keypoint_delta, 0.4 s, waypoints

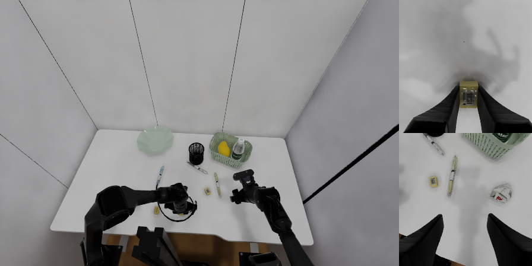R 191 782 317, -14 88 45, 96 0 30, 59. L -66 952 289, 0 100 0, 100 0 -5, 21. Camera 965, 1 78 63, 100 -2 0

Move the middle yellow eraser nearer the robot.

R500500501495501498504500501 L500499501514500497482499498
